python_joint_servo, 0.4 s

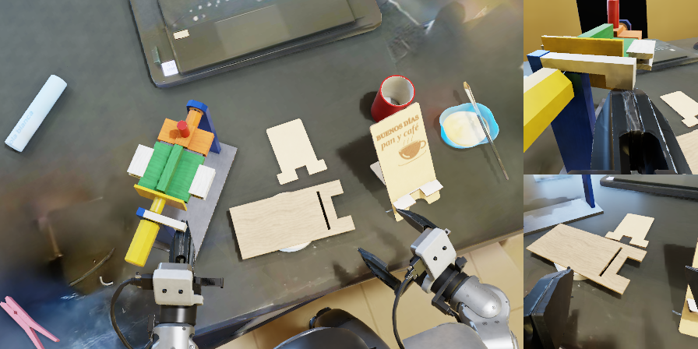R joints 42 -8 -22 -34 21 4 41, 166 -213 105, 91 27 -30, 27 -96 -4, 80. L joints 0 1 -4 -38 7 28 -27, 303 42 166, 86 -52 -2, -52 -86 -2, 0. Camera 96 35 979, 26 -15 -95, -49 -87 0
right.servo_j([0.737, -0.134, -0.390, -0.590, 0.366, 0.068, 0.719])
right.gripper.move(0.080)
left.servo_j([-0.006, 0.011, -0.078, -0.664, 0.114, 0.495, -0.468])
left.gripper.move(0.000)

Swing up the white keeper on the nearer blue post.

left.servo_j([-0.137, 0.018, -0.078, -0.889, 0.141, 0.850, -0.479])
